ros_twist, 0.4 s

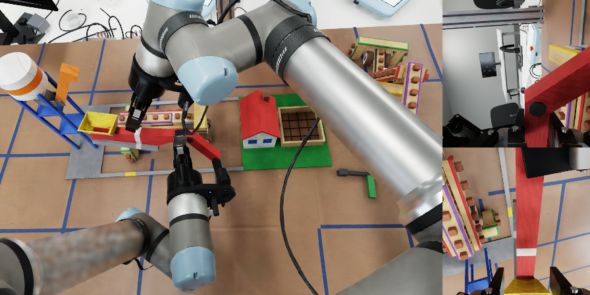R 514 208 273, -19 49 -85, -97 5 25, 47. L 491 108 226, 96 16 -24, -25 4 -97, 24. Camera 192 -19 828, 41 5 -91, 0 -100 -5

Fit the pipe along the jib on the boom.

right_twist: {linear: {x: 0.000, y: 0.000, z: 0.000}, angular: {x: 0.00, y: 0.00, z: 0.00}}
right_gripper: {position: 0.047}
left_twist: {linear: {x: 0.001, y: 0.000, z: -0.001}, angular: {x: 0.00, y: 0.00, z: 0.00}}
left_gripper: {position: 0.000}
